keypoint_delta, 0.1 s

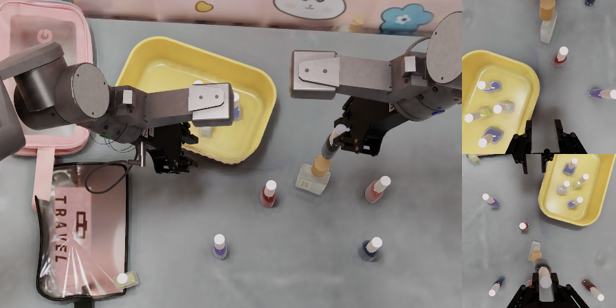R 144 755 264, -34 94 3, 9 0 100, 16. L -59 845 266, 47 88 0, 1 0 -100, 29. Camera 966, 0 95 30, 100 0 0

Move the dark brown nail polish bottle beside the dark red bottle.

R528504522501500513500500491 L511499473496500488503500497
